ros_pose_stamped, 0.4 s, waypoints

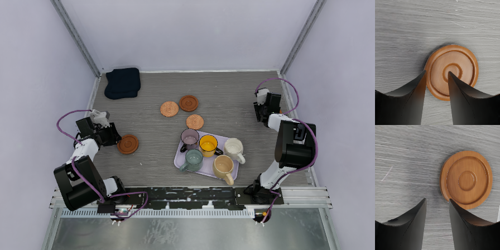R 403 -383 53, 71 -11 -69, 12 -95 27, 30. L 271 357 58, 66 -18 -73, 0 -97 24, 32. Camera -172 -19 962, 49 3 -87, 0 -100 -3
right_pose: {position: {x: 0.4028, y: -0.3828, z: 0.0531}, orientation: {x: 0.914, y: 0.108, z: 0.377, w: 0.105}}
right_gripper: {position: 0.0305}
left_pose: {position: {x: 0.2712, y: 0.3574, z: 0.0580}, orientation: {x: 0.928, y: 0.043, z: 0.352, w: 0.113}}
left_gripper: {position: 0.0317}

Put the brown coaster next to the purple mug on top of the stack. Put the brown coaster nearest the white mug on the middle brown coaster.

right_pose: {position: {x: 0.4227, y: -0.3958, z: 0.0515}, orientation: {x: 0.928, y: 0.129, z: 0.332, w: 0.107}}
right_gripper: {position: 0.0298}
left_pose: {position: {x: 0.2559, y: 0.3627, z: 0.0605}, orientation: {x: 0.935, y: 0.032, z: 0.321, w: 0.149}}
left_gripper: {position: 0.0305}
